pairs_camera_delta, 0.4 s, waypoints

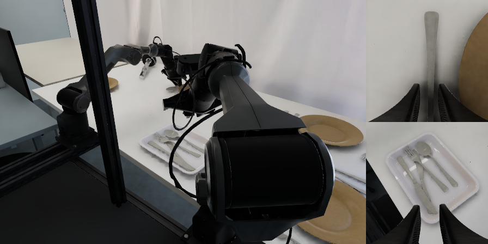R 25 -26 631, -15 33 93, 97 -12 20, 20. L -25 -209 1358, 33 58 75, 75 32 -58, 20. Camera 510, 0 -87 -49

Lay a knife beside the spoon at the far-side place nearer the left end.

R: position x=+0 y=+0 z=+0 rotation rx=+0.0 ry=+0.0 rz=-0.1 grip=+1 | L: position x=-1 y=-19 z=-13 rotation rx=-0.3 ry=+0.2 rz=+0.3 grip=+1
